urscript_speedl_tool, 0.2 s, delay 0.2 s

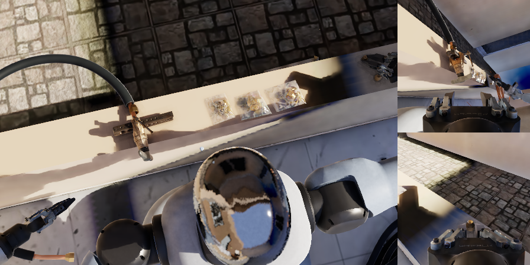R 487 1376 496, -64 62 46, 59 1 81, 17. L -325 1256 78, 73 34 59, 45 -89 -3, 49. Camera 1396, 0 98 20, 100 0 0

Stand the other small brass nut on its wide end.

speedl(in_tool([-0.015, 0.001, 0.013, 0.00, 0.00, 0.00]), a=5) # right
rq_move(247) # right
speedl(in_tool([0.000, 0.000, 0.000, 0.00, 0.00, 0.00]), a=5) # left
rq_move(132) # left
